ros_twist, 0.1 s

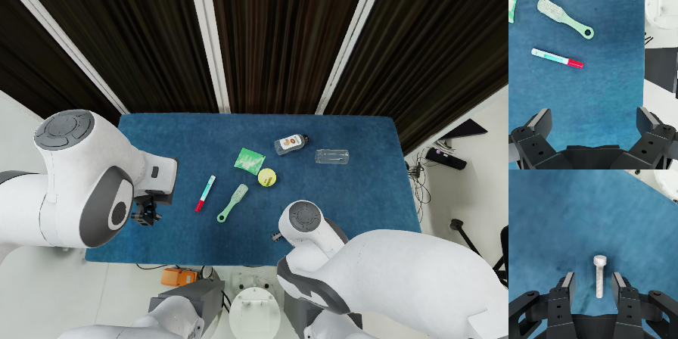R 299 -96 37, 2 -2 -100, -56 83 -3, 38. L 321 255 302, -3 -1 -100, -100 -2 3, 85. Camera 193 13 894, 35 3 -94, 7 -100 0

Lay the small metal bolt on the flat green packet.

right_twist: {linear: {x: 0.001, y: 0.003, z: -0.009}, angular: {x: -0.03, y: 0.04, z: 0.00}}
right_gripper: {position: 0.038}
left_twist: {linear: {x: 0.000, y: 0.000, z: 0.000}, angular: {x: 0.00, y: 0.00, z: 0.00}}
left_gripper: {position: 0.085}
